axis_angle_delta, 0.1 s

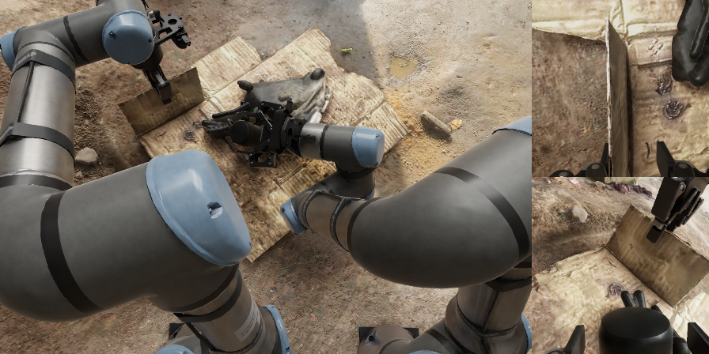R 505 130 172, 27 86 -43, 95 -17 27, 88. L 602 326 178, -20 -2 -98, -80 -58 18, 42. Camera 180 61 924, 28 1 -96, 2 -100 -1

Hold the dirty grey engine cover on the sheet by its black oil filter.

right position: 0.0 -0.1 0.0; rotation: -0.98 -0.19 -0.02 0.4; gripper: 4.7
left position: 0.1 0.0 0.0; rotation: -0.64 0.02 0.77 0.6; gripper: 0.2
